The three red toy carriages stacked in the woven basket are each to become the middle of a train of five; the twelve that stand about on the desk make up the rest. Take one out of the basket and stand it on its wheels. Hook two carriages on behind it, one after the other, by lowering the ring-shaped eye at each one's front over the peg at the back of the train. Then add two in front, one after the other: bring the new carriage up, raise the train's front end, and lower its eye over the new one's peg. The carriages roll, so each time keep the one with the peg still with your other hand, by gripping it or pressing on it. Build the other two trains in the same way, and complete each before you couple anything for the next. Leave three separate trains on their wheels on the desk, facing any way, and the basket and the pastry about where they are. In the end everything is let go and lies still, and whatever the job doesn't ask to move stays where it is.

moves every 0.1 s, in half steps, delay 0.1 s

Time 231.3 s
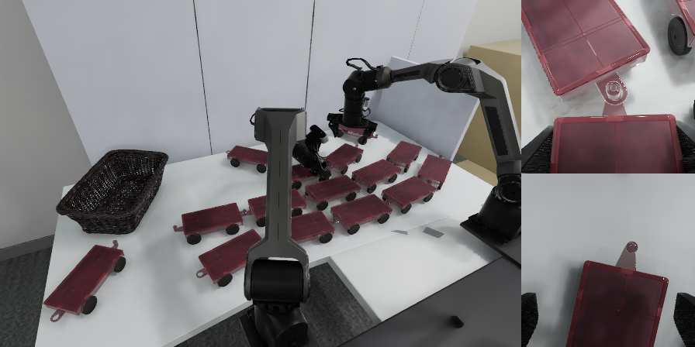C536 R578621473515595527587500451093 L551634443565572525535501406075

R508498540485450499500
R508498540485450501500
R508498540488450502500
R509498541491450503500
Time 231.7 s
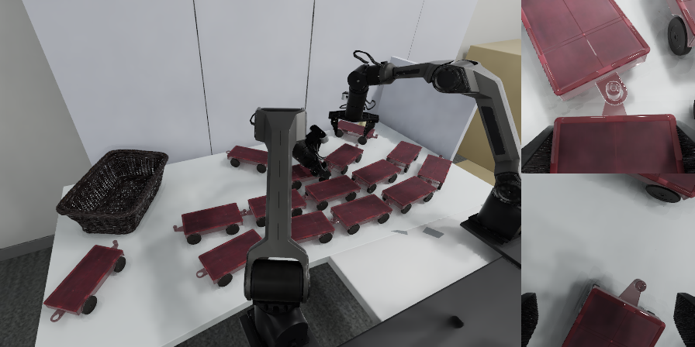C536 R580621480508597523597498476093 L551634443565572525535501406075

R509496541492448503500
R509496541495448504500
R510496543498448505500
R510496543500448506500
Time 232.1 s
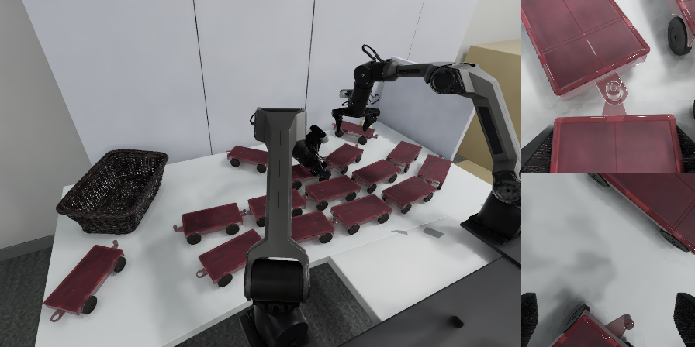C536 R583621488500598521600499503093 L551634443565572525535501406075

R508494544504448505500
R508494544507448506500
R507492547511448507500
R506492551514448508500
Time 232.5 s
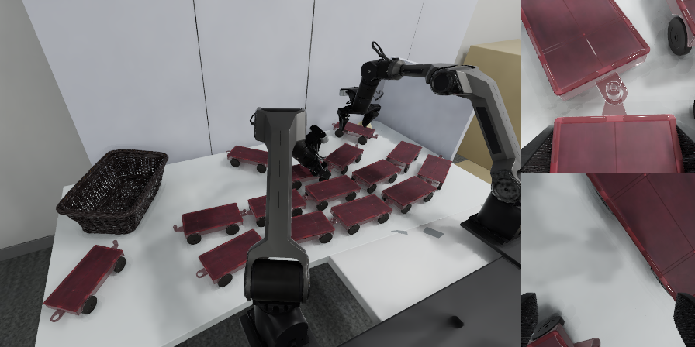C536 R586621494492598520595501531093 L551634443565572525535501406075

R505492554515450507500
R507492553517450506500
R506492551519452506500
R505490547518456504500
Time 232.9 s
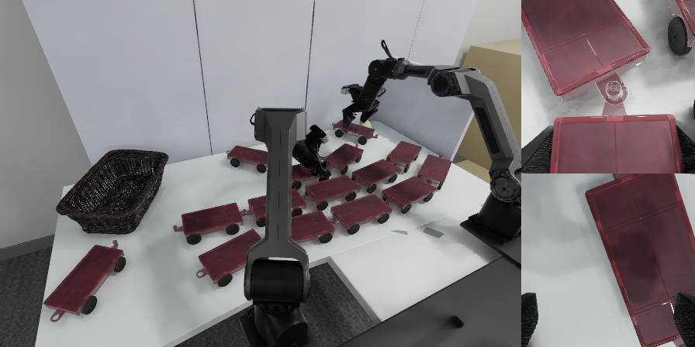C536 R589621502483596523584501555093 L551634443565572525535501406075

R501490538517466505500
R501490532516472503500
R500490528514476503500
R497490527514478503500
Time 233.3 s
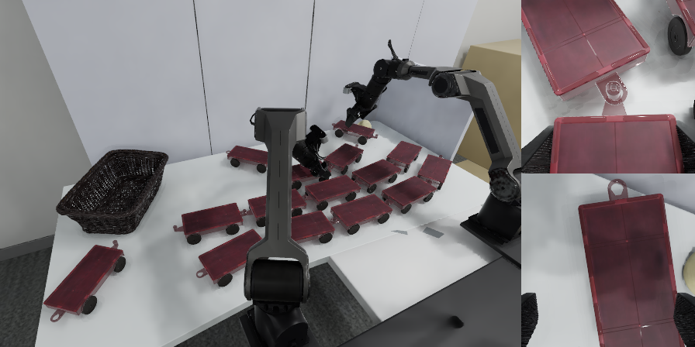C536 R591621507478594526572498569093 L551634443565572525535501406075

R498492524511482502500
R498492524511484502500
R498490524513484501500
R498490524514484503500
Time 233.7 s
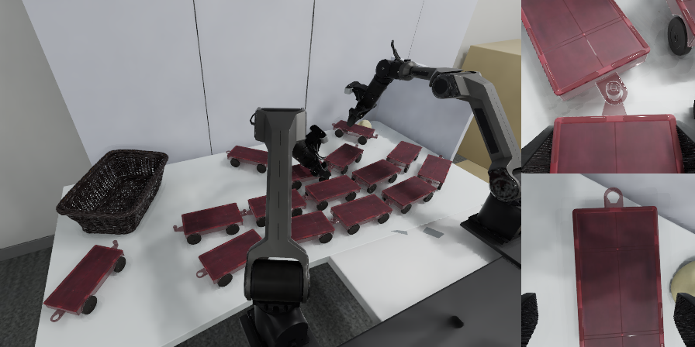C536 R592621510476593528565495576093 L551634443565572525535501406075

R496490518510488503500
R494492513506492504500
R492494507503496503500
R491492505
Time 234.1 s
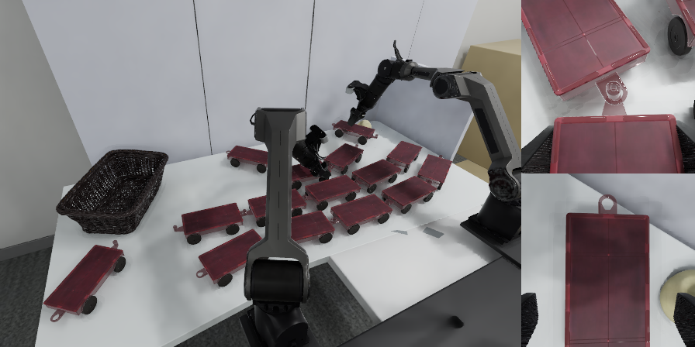C536 R593621512474592530561492579093 L551634443565572525535501406075

R491492505
R491492505
R493494505
R494496502
